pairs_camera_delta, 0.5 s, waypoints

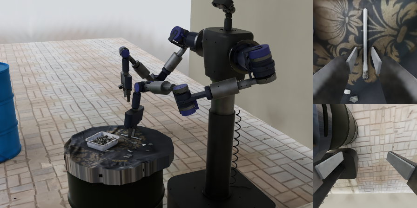R -203 -44 2351, 1 94 34, -31 -32 89, 90. L -148 184 2036, -15 90 41, 47 -30 83, 29. Camera 889, 0 -94 -34

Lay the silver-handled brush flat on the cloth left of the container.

R: position x=+0 y=+0 z=+0 | L: position x=-1 y=+1 z=+1 rotation rx=+0.1 ry=+0.3 rz=+0.0 grip=-29
